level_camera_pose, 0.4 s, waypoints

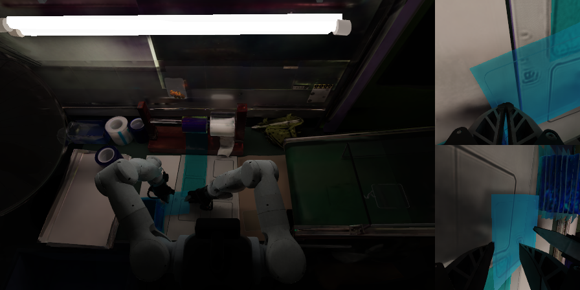R -179 1240 435, -75 66 -5, -66 -75 -5, 29. L -296 1248 429, 19 93 -32, 93 -28 -24, 0. Camera 1278, -2 85 53, 100 2 0
R455810359425566495434425495029 L426812357519593468593472476000

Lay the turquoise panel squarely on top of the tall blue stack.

R455811358426566494434425496030 L425813357518593467593473476000
